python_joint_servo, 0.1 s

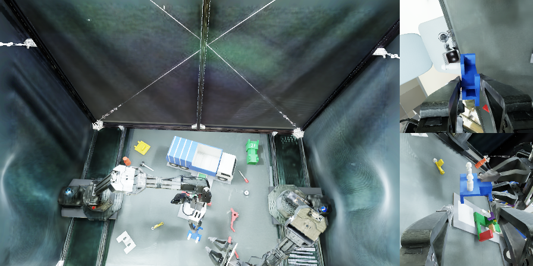R joints 53 23 25 -88 77 90, -194 -63 139, 48 86 -20, 65 -20 73, 49. L joints 2 34 -18 -40 90 -155, -135 2 141, -65 20 -73, 69 -25 -68, 23. Camera -218 11 1257, 44 -2 -90, 3 -100 3
right.servo_j([0.927, 0.407, 0.443, -1.536, 1.351, 1.577])
right.gripper.move(0.049)
left.servo_j([0.031, 0.588, -0.320, -0.701, 1.577, -2.706])
left.gripper.move(0.023)

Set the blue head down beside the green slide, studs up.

left.servo_j([0.031, 0.580, -0.318, -0.702, 1.576, -2.706])
left.gripper.move(0.000)
